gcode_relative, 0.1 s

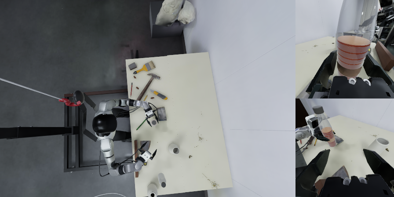R 304 -186 193, 66 65 -38, 70 -72 -3, 81. L 350 -29 132, 36 -93 3, -93 -36 0, 55. Camera 283 -45 1360, 3 18 -98, 99 -11 1

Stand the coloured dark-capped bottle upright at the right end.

T1 G91 G1 X-2.1 Y4.0 Z0.1 A0.1 B-0.1 C1.6 S81.8
T2 G91 G1 X-2.3 Y-6.0 Z-0.1 A0.5 B0.1 C-1.1 S14.2
